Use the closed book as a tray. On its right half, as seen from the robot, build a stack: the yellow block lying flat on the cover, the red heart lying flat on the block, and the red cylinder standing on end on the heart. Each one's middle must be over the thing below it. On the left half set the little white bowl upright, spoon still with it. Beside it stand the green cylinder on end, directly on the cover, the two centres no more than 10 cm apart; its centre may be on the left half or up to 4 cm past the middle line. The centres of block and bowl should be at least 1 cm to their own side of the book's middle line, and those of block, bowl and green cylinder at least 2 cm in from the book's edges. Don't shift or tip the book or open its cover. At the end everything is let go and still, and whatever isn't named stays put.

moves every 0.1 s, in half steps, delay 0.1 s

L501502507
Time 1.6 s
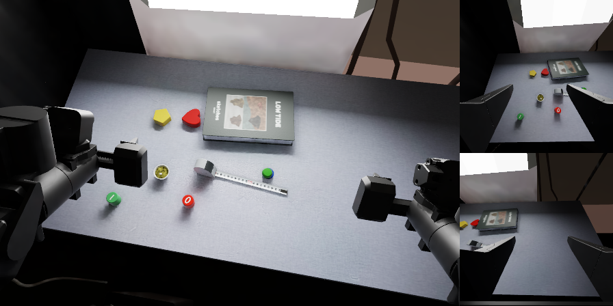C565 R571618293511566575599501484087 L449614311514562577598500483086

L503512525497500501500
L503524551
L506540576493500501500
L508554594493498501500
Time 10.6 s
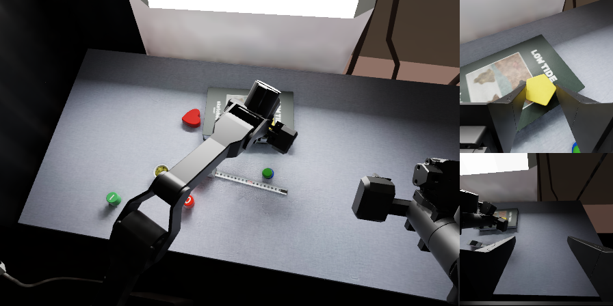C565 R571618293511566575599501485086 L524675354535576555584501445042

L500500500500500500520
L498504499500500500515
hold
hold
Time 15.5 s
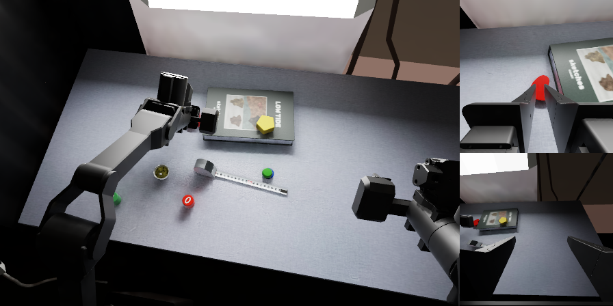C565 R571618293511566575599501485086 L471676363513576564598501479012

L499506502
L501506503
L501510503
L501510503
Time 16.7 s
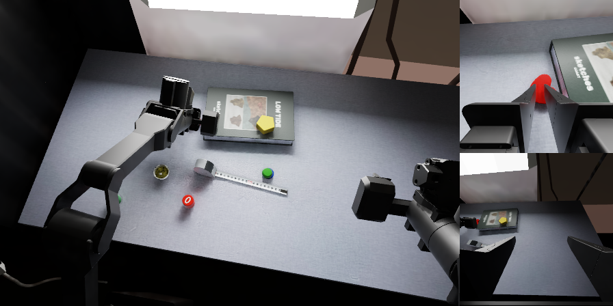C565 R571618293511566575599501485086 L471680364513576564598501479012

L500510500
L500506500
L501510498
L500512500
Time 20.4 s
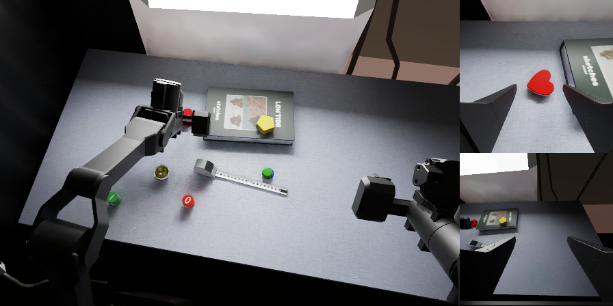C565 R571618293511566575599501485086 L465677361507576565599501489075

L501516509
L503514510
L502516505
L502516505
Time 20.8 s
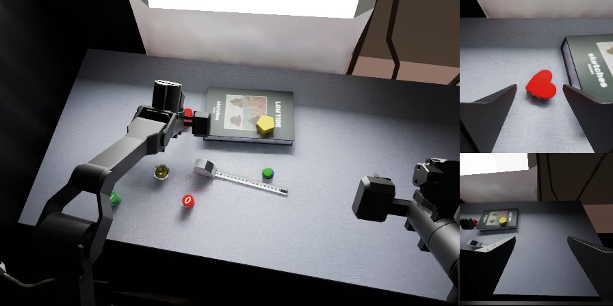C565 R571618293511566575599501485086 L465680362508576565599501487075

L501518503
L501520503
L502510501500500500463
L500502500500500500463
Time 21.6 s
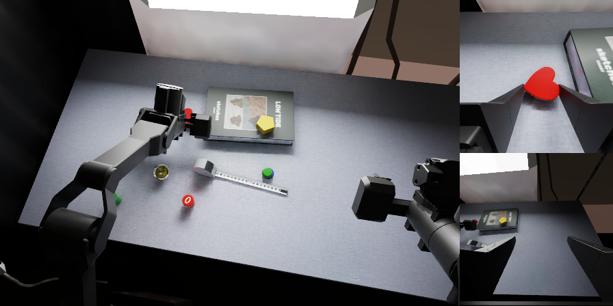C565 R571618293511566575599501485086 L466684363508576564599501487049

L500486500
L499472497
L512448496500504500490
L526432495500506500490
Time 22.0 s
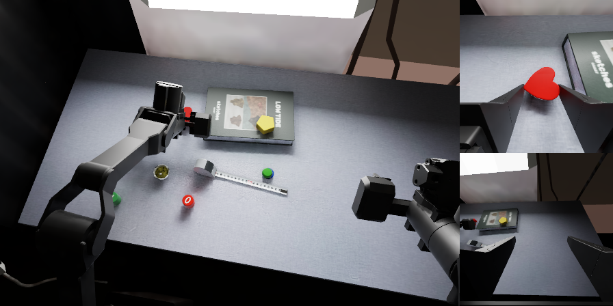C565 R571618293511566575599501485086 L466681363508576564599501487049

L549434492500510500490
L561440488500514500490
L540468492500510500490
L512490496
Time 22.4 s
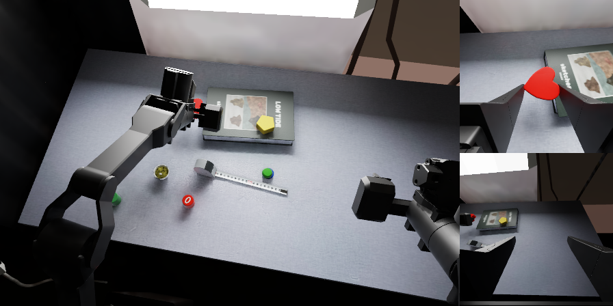C565 R571618293511566575599501485086 L475669361513576564598500480049

hold
hold
hold
hold
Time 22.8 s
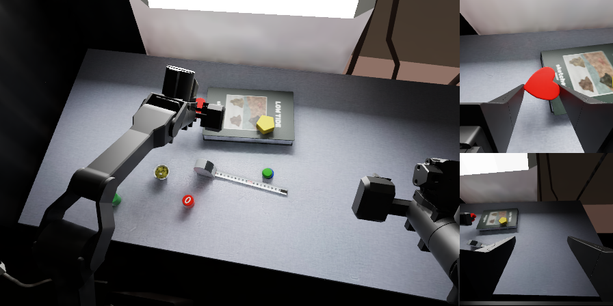C565 R571618293511566575599501485086 L476668361514576563598500479049

hold
L528496500500506500490
L594494497500522500490
L672490485500540500490
L713490465500548500490
L701494450499546502490
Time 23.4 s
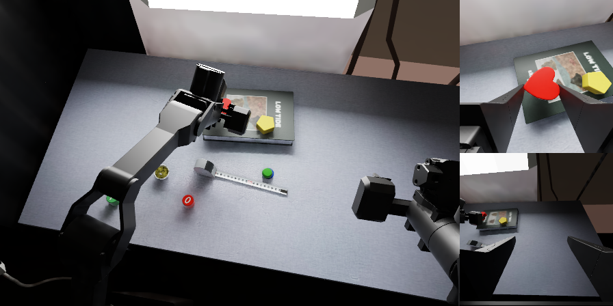C565 R571618293511566575599501485086 L498667359524576560592501462049

L636496458500532500490
L555500481500514500490
L506500500
L497502503
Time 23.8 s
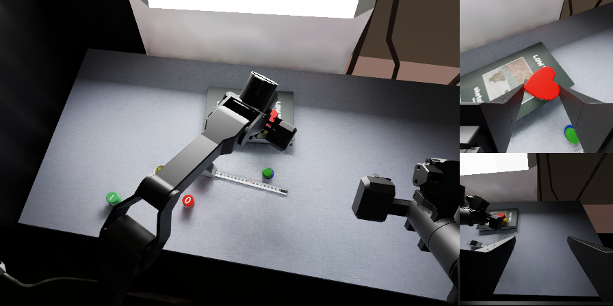C565 R571618293511566575599501485086 L521666352536576554584500445049

hold
hold
hold
hold
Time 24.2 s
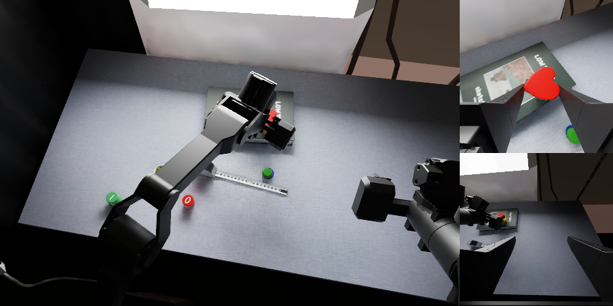C565 R571618293511566575599501485086 L521666352535576554584500445049

hold
L501504503
L504506501
L503508503
L502508501
L501506503
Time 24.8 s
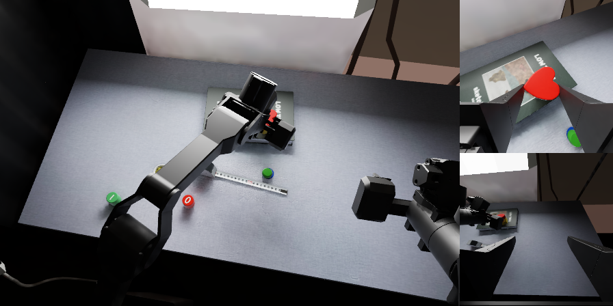C565 R571618293511566575599501485086 L521667353535576554584500445049

L501506503
L501508503
L502508501
L499508502
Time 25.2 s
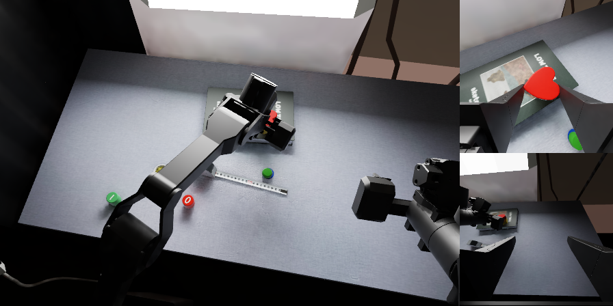C565 R571618293511566575599501485086 L522669353535576554584500445049

L499508502
L500510500
L500510500
L500506500
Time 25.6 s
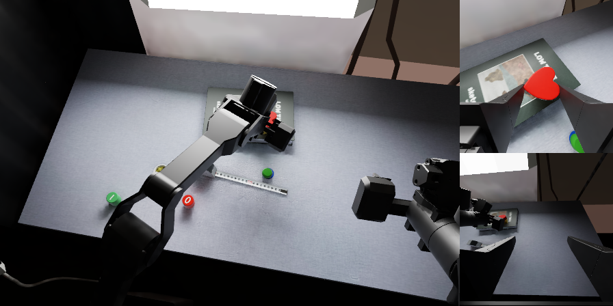C565 R571618293511566575599501485086 L522670353535576554584500445049

L501506498
L500510500
L500510500
L500500500
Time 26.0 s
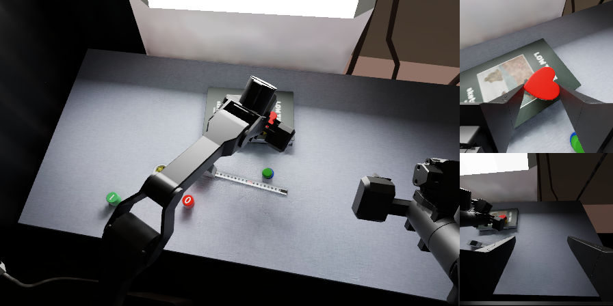C565 R571618293511566575599501485086 L522671353536575555584500445049

L500500500
hold
hold
hold
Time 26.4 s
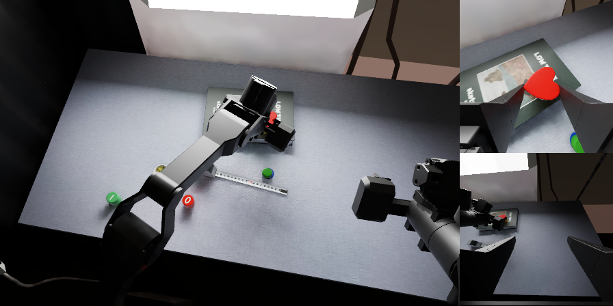C565 R571618293511566575599501485086 L522671353536576555584500445049

L500502500500500500520
L500504500500500500521
L500502500500500500515
hold
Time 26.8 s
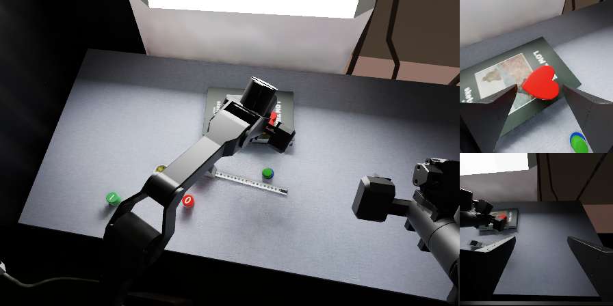C565 R571618293511566575599501485086 L522672353535576554584500445071

hold
hold
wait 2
L500486500
L500472500
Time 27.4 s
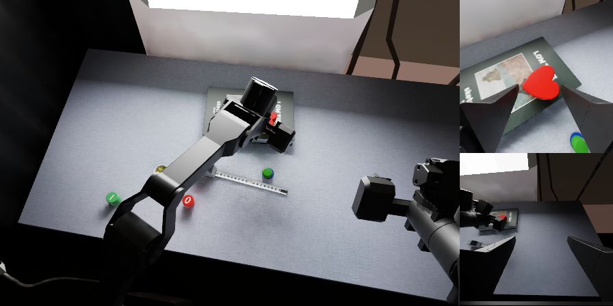C565 R571618293511566575599501485086 L522671353535576554584500445068

L482444491500498500500
L466428482500494500500
L474452485
L491486494
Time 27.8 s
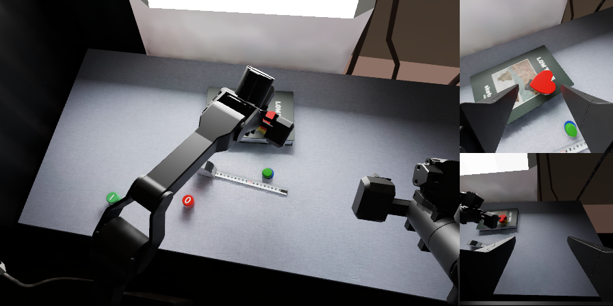C565 R571618293511566575599501485086 L518660352534576556585501447068

L501506498
L501504498
hold
hold
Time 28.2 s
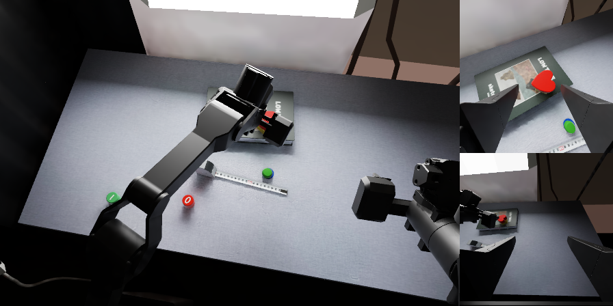C565 R571618293511566575599501485086 L518659351534576556585501447068

hold
L494502500
L479502498499498502500
L460502499499494502500
L442502494497492501500
L423506488497490503500
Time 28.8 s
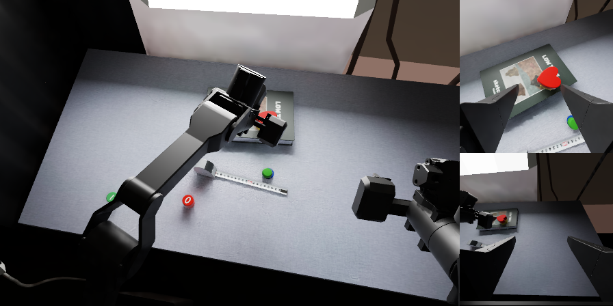C565 R571618293511566575599501485086 L513660351532576556586501450068

L411508481497488503500
L401510473497486501500
L396514464496484500500
L392518457495484502500
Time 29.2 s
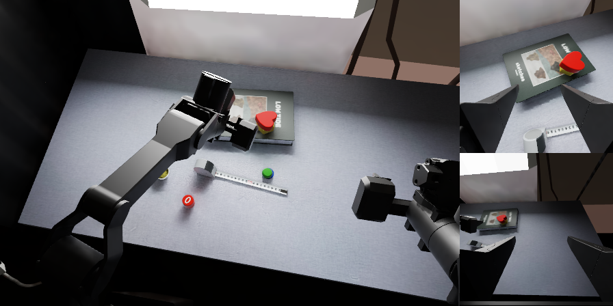C565 R571618293511566575599501485086 L494661347526578557591501458068

L392522448495484502500
L397526439497484503500
L403530435497486501500
L413530433496486500500
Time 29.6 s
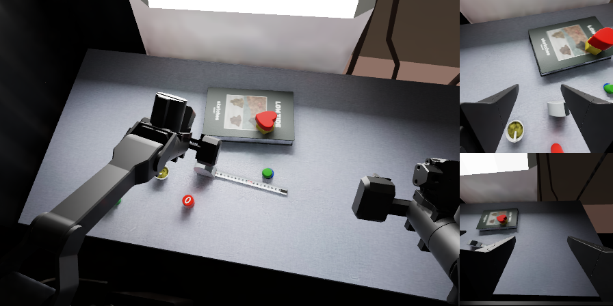C565 R571618293511566575599501485086 L473665336518580557595501469068

L421530434496486500500
L436526440497488501500
L450524447497490501500
L464518462499494502500
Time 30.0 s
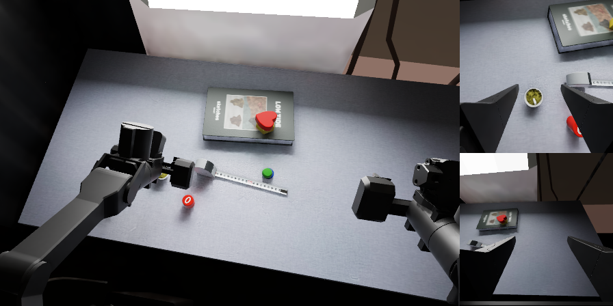C565 R571618293511566575599501485086 L458671323513581557597501477068

L477510478
L492504493
hold
hold
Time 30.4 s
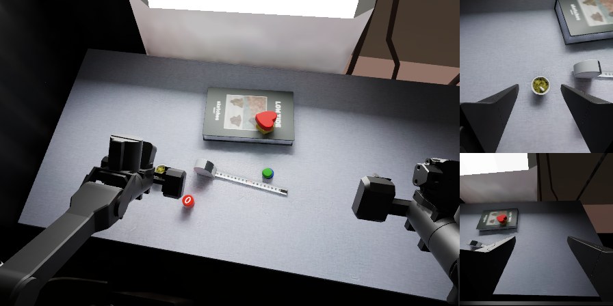C565 R571618293511566575599501485086 L454672319511582557598501479068

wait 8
L501508503498498499491
L503514508499498497491
L503516510
L503518510
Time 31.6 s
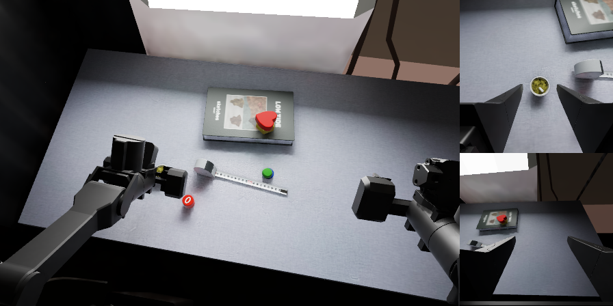C565 R571618293511566575599501485086 L455674320511582556598501479058

L503518508
L501518507
L500518506
L500518506
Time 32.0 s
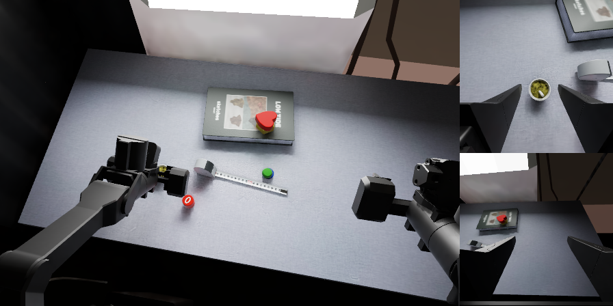C565 R571618293511566575599501485086 L455678322512582556598500480059

L500518504
L500518504
L499520502
L499520502
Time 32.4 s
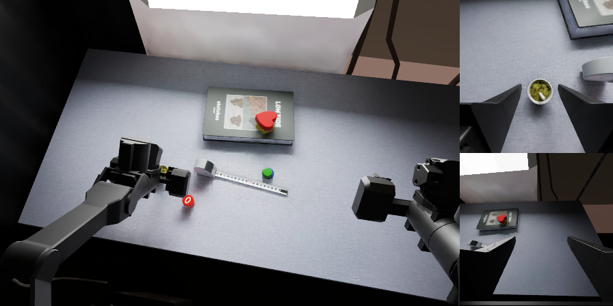C565 R571618293511566575599501485086 L455681322512582556598500480059

L500512500500500500463
L498506499499500502463
L499500502500500500477
L499498502500500500487
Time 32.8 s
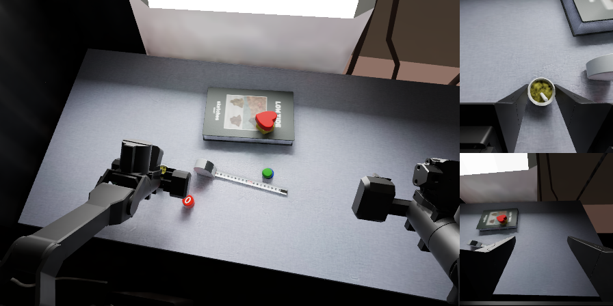C565 R571618293511566575599501485086 L455683322512582556598500480036

L499498502500500500487
L500500500502500501487
L499484502
L500472500
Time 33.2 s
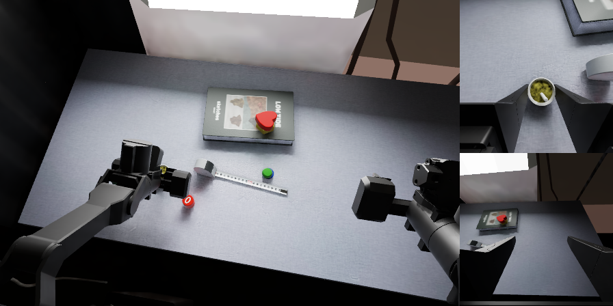C565 R571618293511566575599501485086 L455683322512582556598500479036

L515448510500502500490
L531434519500506500490
L522454515
L507484505
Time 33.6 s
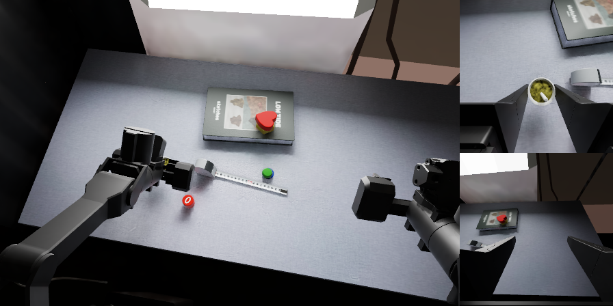C565 R571618293511566575599501485086 L459674325513582556597500477036

hold
hold
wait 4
L502498505
L513496516
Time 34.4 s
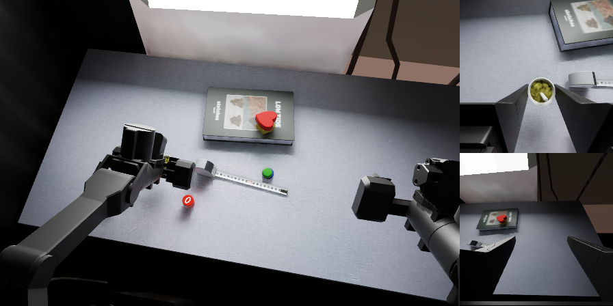C565 R571618293511566575599501485086 L459673325513582556597500477036

L528488533500504500490
L542486545500508500490
L555484557502510501490
L563484562500510500490
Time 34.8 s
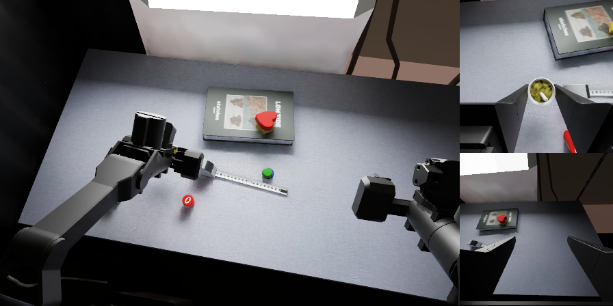C565 R571618293511566575599501485086 L465671332515582556597500474036

L573484566501512498490
L582490563501512498490
L586492560502512501490
L587496552500512500490
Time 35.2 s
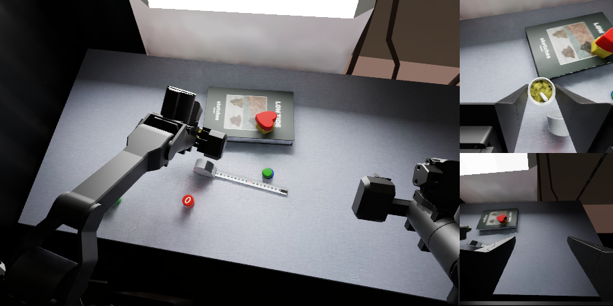C565 R571618293511566575599501485086 L480669344520582554594500466036

L583498546500512500490
L578504538500512500490
L570504530502510501490
L559504519503508499490
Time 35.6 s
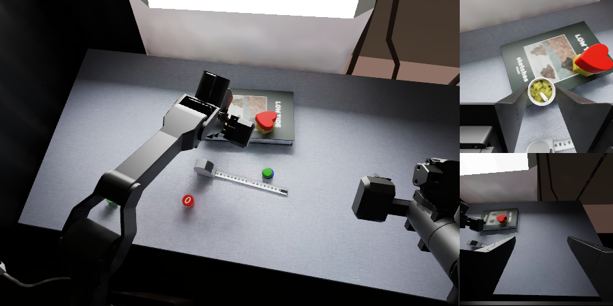C565 R571618293511566575599501485086 L497670353524582552591500458036

L542506513500506500490
L526502510
L509500504
hold
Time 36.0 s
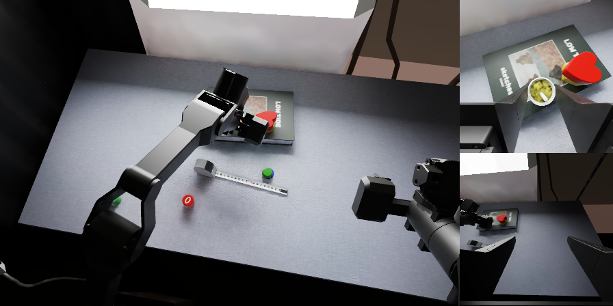C565 R571618293511566575599501485086 L505672355526582551589500455036

hold
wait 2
L501502503
L500506504
L505506504
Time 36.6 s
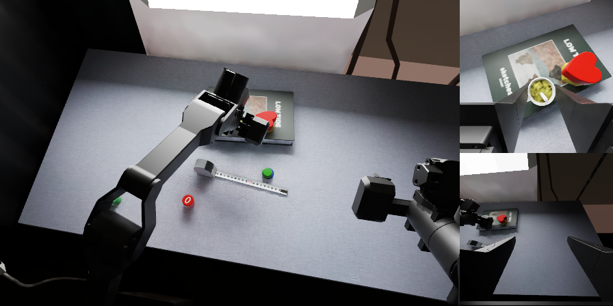C565 R571618293511566575599501485086 L505672355526582551589500455036

L500506504
L501506503
L501506503
L502508501
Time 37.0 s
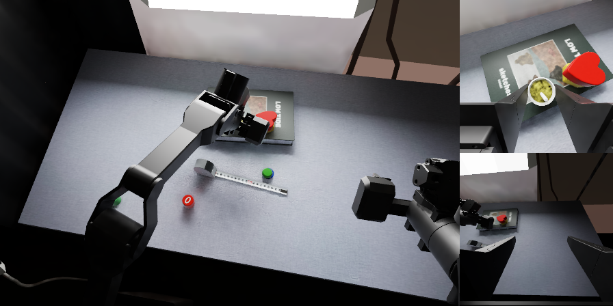C565 R571618293511566575599501485086 L505673356526582551589500455036

L500510500
L502508501
L502510501
L500512500
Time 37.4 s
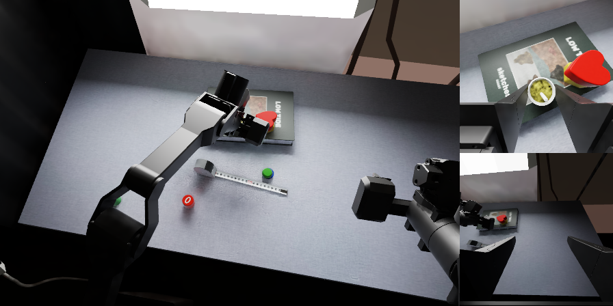C565 R571618293511566575599501485086 L505674356526582551589500455036

L500512500
L503508499
L500500500
L500500500
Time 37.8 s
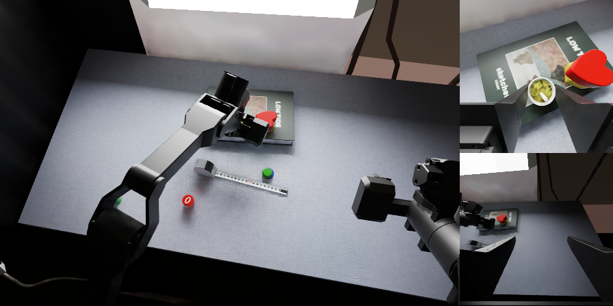C565 R571618293511566575599501485086 L505675356526581552589500455036

hold
hold
hold
L500502500500500500518
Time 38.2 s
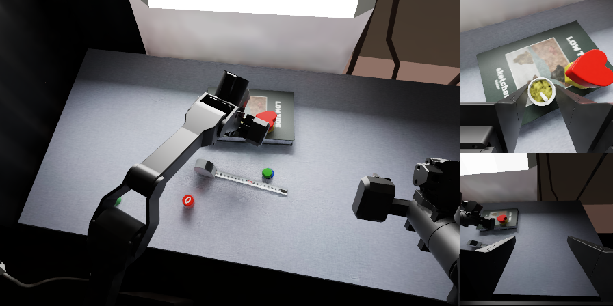C565 R571618293511566575599501485086 L505675356526582552589500455036

L500500500501500498518
L500502500500500500514
hold
hold
